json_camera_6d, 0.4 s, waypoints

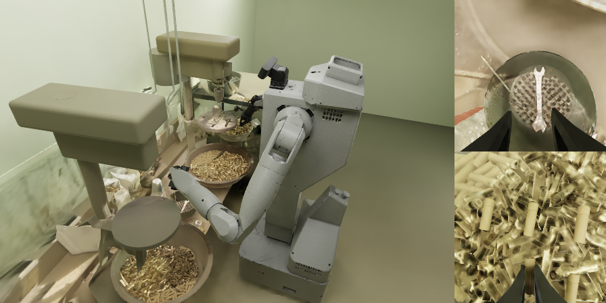R 99 -193 2021, -47 68 56, 14 -57 81, 9. L -257 210 1609, 0 47 88, 96 23 -12, 38. Camera 1240, 0 -83 -56
{"right": {"position": [0.099, -0.193, 2.021], "rotation": [-0.872, -0.461, -0.168, 0.145, -0.569, 0.810], "gripper": 0.009}, "left": {"position": [-0.257, 0.210, 1.609], "rotation": [0.264, -0.851, 0.454, 0.965, 0.234, -0.121], "gripper": 0.038}}

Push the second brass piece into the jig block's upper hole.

{"right": {"position": [0.104, -0.190, 2.017], "rotation": [-0.832, -0.555, -0.030, 0.325, -0.531, 0.783], "gripper": 0.000}, "left": {"position": [-0.257, 0.210, 1.609], "rotation": [0.264, -0.851, 0.454, 0.964, 0.235, -0.121], "gripper": 0.038}}
